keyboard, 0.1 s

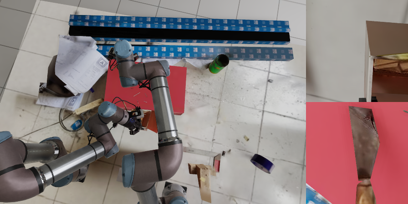R -141 985 409, -6 98 19, -83 5 -55, 24. L -65 1079 46, 51 82 -25, 18 18 97, 5. Camera 1211, 0 98 18, 100 0 0

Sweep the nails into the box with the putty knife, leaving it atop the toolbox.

R> f1 s1 x24 L> x5
